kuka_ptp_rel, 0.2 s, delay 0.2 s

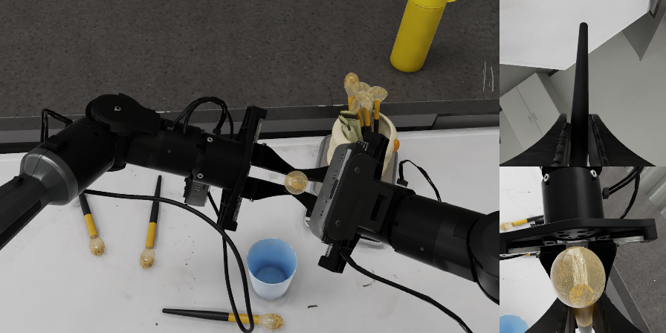R joints 24 68 -46 69 23 -112, 297 -73 283, 61 69 -39, 76 -37 53, 13. L joints -27 107 -86 -73 61 -50, 325 -72 243, -4 -91 -42, 79 -29 54, 12. Camera 8 -8 717, 59 -2 -81, -4 -100 0

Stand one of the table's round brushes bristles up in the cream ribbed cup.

R: PTP_REL {A1 0.11, A2 0.14, A3 -0.22, A4 -0.03, A5 -0.03, A6 0.03}
R: GRIP(0.0)
L: PTP_REL {A1 1.45, A2 -1.28, A3 0.49, A4 0.64, A5 1.32, A6 0.03}
L: GRIP(30.3)
